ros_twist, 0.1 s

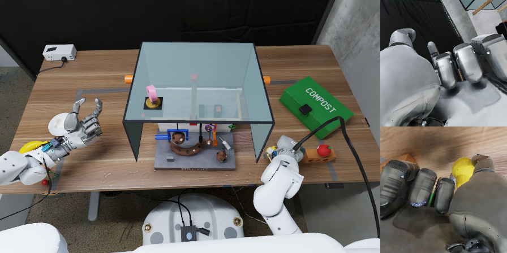R 378 -292 60, 4 3 -100, -50 87 0, 37, tips -64 -142 230, -63 -190 231, -28 -145 132, -7 -147 129, 13 -153 122. L 525 322 240, 30 -47 83, 24 -81 -54, 29, tips -67 148 218, -68 187 219, -33 152 123, -12 153 120, 8 160 113. Camera 33 31 868, 51 -3 -86, -7 -100 0

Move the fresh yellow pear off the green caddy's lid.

right_twist: {linear: {x: 0.013, y: -0.004, z: -0.034}, angular: {x: -0.06, y: -0.02, z: 0.05}}
right_gripper: {position: 0.000}
right_thumb: {thumb_x: 0.000, thumb_y: 0.000, thumb_z: 0.000}
right_index: {index_x: 0.000, index_y: 0.000, index_z: 0.000}
right_middle: {middle_x: 0.000, middle_y: 0.000, middle_z: 0.000}
right_ring: {ring_x: 0.000, ring_y: 0.000, ring_z: 0.000}
right_little: {little_x: 0.000, little_y: 0.000, little_z: 0.000}
left_twist: {linear: {x: 0.000, y: 0.000, z: 0.000}, angular: {x: 0.00, y: 0.00, z: 0.00}}
left_gripper: {position: 0.031}
left_thumb: {thumb_x: 0.000, thumb_y: 0.000, thumb_z: 0.000}
left_index: {index_x: 0.000, index_y: 0.000, index_z: 0.000}
left_middle: {middle_x: 0.000, middle_y: 0.000, middle_z: 0.000}
left_ring: {ring_x: 0.000, ring_y: 0.000, ring_z: 0.000}
left_little: {little_x: 0.000, little_y: 0.000, little_z: 0.000}
